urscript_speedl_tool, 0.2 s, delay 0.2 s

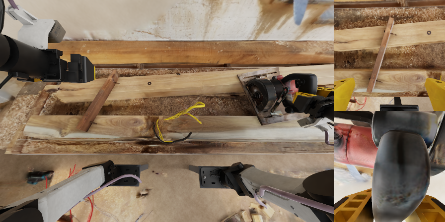R 471 345 214, -11 45 89, -96 20 -22, 32. L -264 245 217, -1 89 45, 100 1 -1, 94. Camera 553, -1 92 40, 100 1 0

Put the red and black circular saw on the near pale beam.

speedl(in_tool([0.044, -0.021, 0.010, -0.12, -0.02, 0.37]), a=5) # right
rq_move(255) # right
speedl(in_tool([0.000, 0.000, 0.000, 0.00, 0.00, 0.00]), a=5) # left
rq_move(0) # left
